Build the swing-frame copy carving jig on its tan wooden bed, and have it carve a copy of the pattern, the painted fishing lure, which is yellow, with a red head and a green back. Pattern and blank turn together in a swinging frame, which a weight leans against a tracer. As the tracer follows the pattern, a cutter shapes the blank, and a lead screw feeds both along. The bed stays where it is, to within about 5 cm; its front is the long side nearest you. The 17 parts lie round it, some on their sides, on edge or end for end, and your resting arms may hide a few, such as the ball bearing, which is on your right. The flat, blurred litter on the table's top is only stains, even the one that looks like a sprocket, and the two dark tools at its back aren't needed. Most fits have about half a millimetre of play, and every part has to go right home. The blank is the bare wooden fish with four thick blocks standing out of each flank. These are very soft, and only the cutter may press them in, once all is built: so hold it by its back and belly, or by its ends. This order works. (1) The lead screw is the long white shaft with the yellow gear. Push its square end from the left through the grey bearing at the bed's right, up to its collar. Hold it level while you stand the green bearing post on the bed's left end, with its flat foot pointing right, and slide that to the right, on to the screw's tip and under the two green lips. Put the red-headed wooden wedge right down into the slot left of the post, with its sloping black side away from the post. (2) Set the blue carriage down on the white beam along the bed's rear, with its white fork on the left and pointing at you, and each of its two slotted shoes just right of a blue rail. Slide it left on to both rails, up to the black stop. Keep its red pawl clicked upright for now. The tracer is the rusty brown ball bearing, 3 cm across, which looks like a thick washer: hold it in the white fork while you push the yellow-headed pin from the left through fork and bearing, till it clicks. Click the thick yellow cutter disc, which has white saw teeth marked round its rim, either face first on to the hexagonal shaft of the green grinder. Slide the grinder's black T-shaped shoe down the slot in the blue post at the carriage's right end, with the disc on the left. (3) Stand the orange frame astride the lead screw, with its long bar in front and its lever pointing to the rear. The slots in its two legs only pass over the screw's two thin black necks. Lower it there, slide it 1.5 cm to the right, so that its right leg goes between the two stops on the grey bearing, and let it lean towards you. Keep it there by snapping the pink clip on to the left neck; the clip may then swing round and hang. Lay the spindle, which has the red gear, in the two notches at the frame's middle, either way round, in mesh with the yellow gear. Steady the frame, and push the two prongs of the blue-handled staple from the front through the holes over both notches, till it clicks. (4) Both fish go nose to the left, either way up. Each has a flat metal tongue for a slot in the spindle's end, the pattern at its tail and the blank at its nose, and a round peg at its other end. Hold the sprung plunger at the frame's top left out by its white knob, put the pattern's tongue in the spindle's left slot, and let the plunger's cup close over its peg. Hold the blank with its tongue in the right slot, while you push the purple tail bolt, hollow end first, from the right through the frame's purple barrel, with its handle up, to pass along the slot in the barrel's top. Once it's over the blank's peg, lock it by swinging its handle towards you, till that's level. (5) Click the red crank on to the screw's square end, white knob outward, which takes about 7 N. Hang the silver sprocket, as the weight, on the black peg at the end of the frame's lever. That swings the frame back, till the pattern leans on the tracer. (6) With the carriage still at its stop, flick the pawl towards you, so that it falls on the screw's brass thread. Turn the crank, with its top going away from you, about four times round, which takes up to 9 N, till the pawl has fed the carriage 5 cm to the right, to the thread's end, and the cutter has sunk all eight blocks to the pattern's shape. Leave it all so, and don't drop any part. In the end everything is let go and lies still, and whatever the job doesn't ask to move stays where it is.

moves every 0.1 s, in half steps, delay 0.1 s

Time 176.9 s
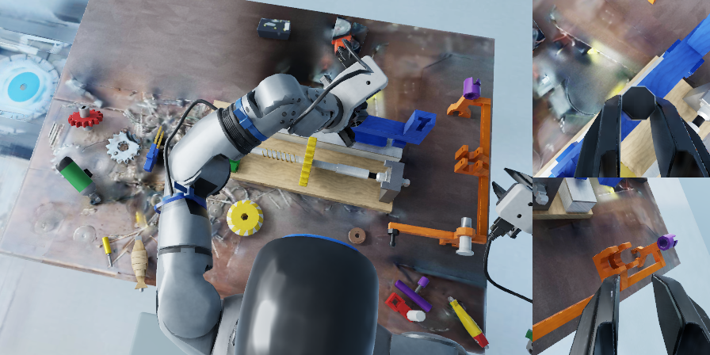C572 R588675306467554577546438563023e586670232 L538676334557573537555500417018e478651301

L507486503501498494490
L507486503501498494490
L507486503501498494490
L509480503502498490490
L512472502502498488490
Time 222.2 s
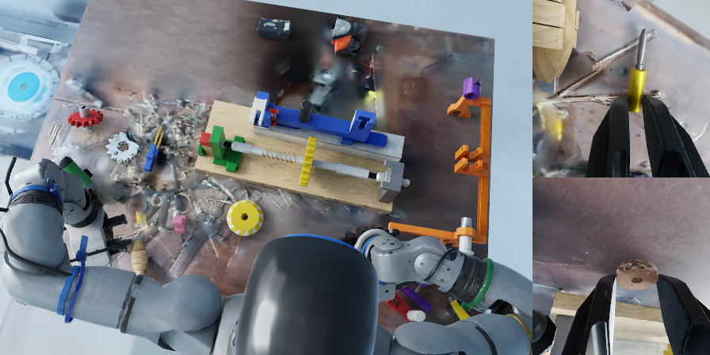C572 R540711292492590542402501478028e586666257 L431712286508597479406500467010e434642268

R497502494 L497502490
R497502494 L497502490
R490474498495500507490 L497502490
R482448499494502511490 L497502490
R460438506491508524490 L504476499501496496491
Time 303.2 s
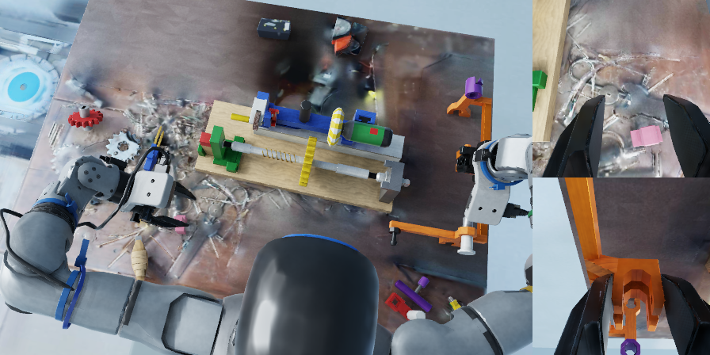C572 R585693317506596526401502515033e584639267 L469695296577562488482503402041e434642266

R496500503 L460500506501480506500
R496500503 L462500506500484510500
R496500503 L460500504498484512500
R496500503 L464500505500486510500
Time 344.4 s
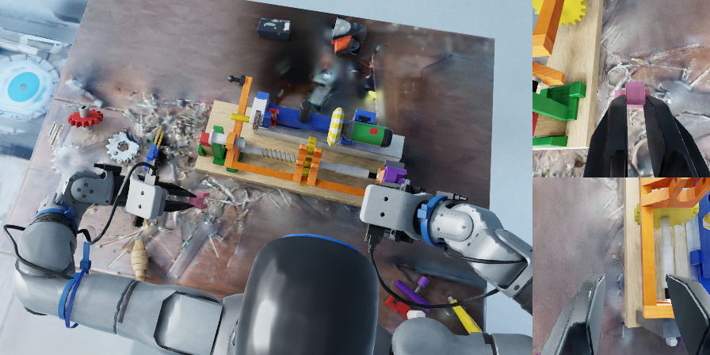C572 R538679296446577535519471594043e589633246 L470697302587549504481540410011e433653266

R494510489492498503500 L510490511549500492490
R494510489492498503500 L509488509550500494490
R494510489492498503500 L510488511552498494490
R494510489492498503500 L512486510552498494490e493522467
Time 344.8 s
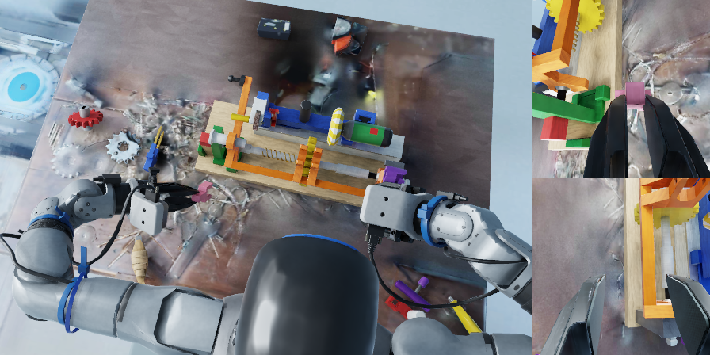C572 R538679296446577534519471594043e589633246 L471697304588544519485563424011e432655263

R497508490494498503500 L512484512552498494490e494532458
R497504492 L511478519554494496490
R497502496 L509476521554494498490
L511478517554492496490
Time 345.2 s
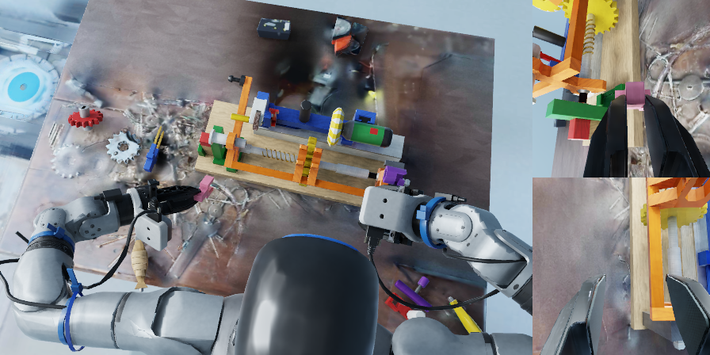C572 R537679295445577532519474595043e589633246 L473697304588534533489582443011e431660257

L510478515552490496490
L510482511548490497490
L505484509532494499490
L507486507532492499490
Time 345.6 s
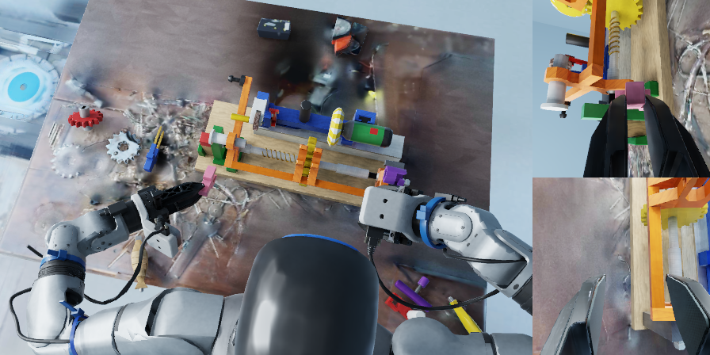C572 R537680295445577532519474595043e589633246 L474695306586521546494594467011e433669249

L509482507536488497490
L509484505530490495490
L502490502516498500490
L500492500
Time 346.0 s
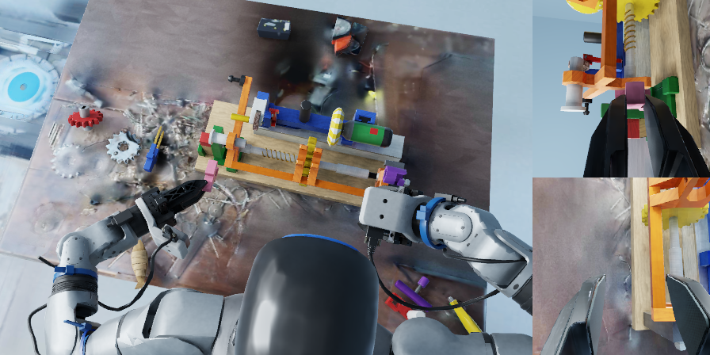C572 R537680295445577532519474595043e589633246 L476694308583512554497598483011e436675245

L502492498
L502494498
L502492498
L502494498
L502492498
L502492498
L502492498
L502492498
L502492498
L502494498
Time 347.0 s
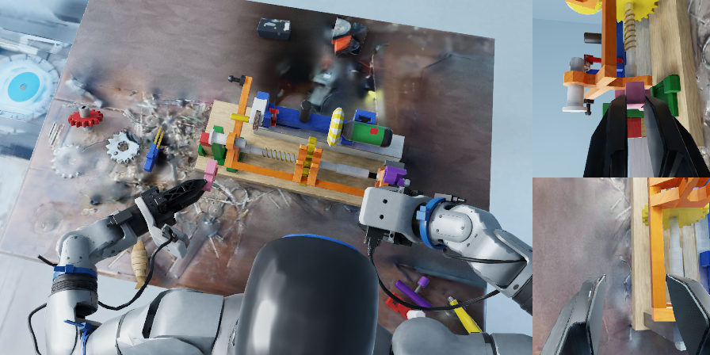C572 R537680295445577532518474595043e589633246 L475693308584512553496599484011e436675246

L502494498
hold
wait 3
L507504507
L515510516
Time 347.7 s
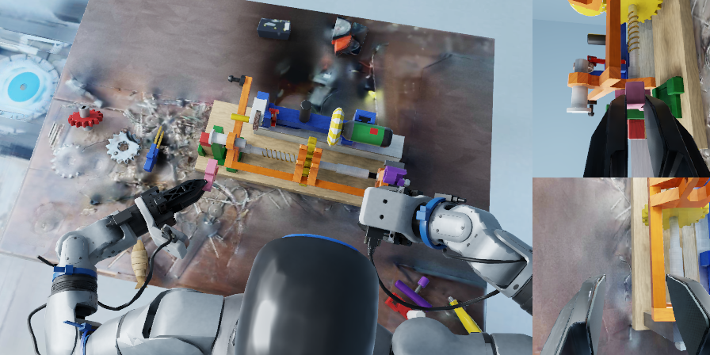C572 R537680295445577532518474595043e589633246 L476693308584510553497599485011e436675246

L520516523496502503490
L519522521494502503490
L512520514494502503490
L508512511
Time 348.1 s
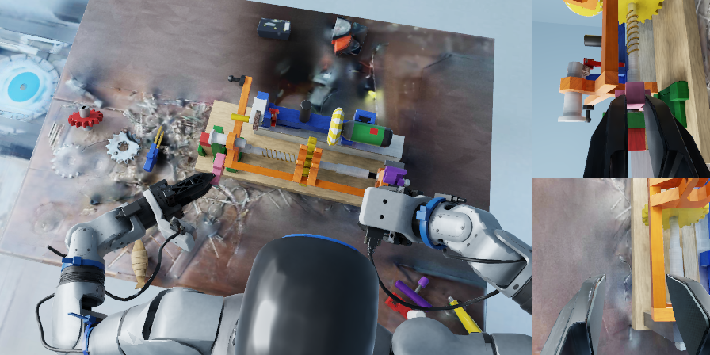C572 R537680295445577532518474595043e589633246 L479694311585511552497599485011e437677249

L505510509
L503508510
L504506512
L504506512
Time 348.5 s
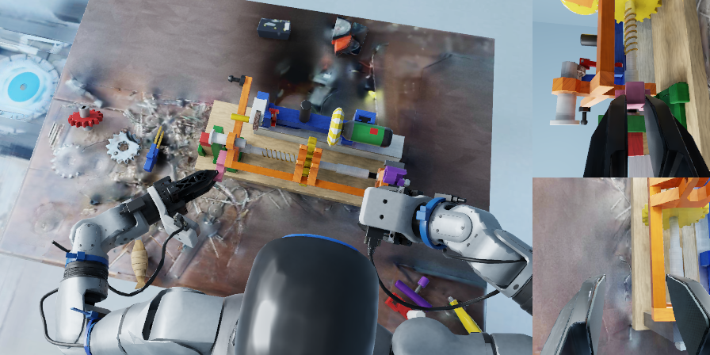C572 R537680295445577532518474595043e589633246 L480695313585511552497599484011e438678250

L504506512
L504506512
L504506512
L506506511
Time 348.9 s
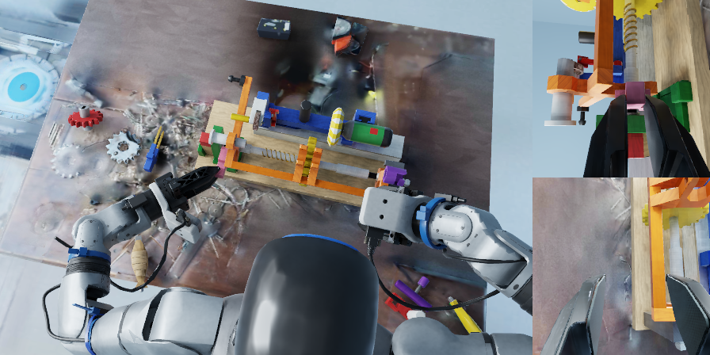C572 R537680295445577532518474595043e589633246 L480695314585511552497599484011e438678252

L506506511
L505506507
L503504504
L502504502
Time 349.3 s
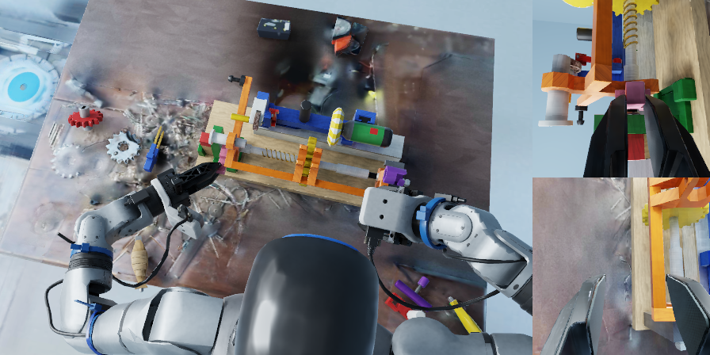C572 R537680295445577532518474595043e589633246 L481696316584511552497599484011e438679254

L502504502
hold
hold
hold
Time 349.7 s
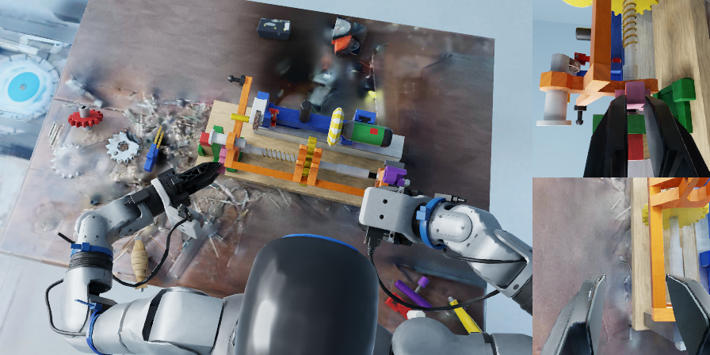C572 R537680295445577532518474595043e589633246 L481696316584511552497599484011e438679254

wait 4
L502500500
L502500502
L503500504
L503500506
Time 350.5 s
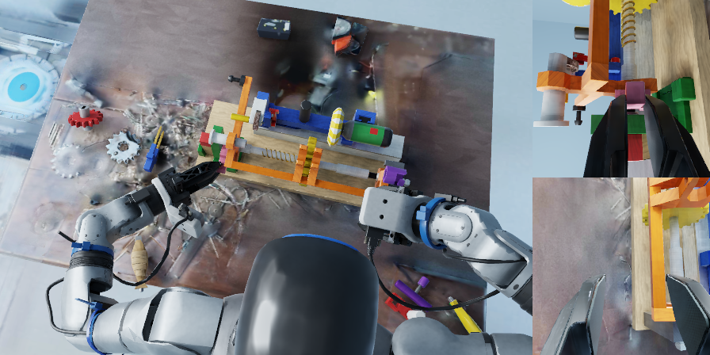C572 R537680295445577532518474595043e589633246 L481696317584512552496599484011e438679254

L501500506500498500490
L499500506
L497498507
L497498507502496500490
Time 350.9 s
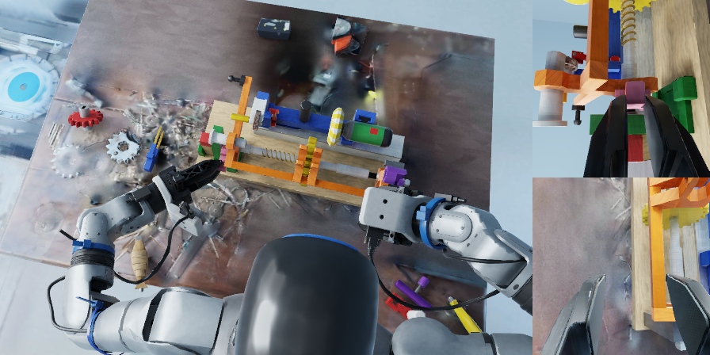C572 R537680295445577532518474595043e589633246 L481696318584512552496599484011e439679255

L495498507
L495498509
L498498510
L502500512500500500490
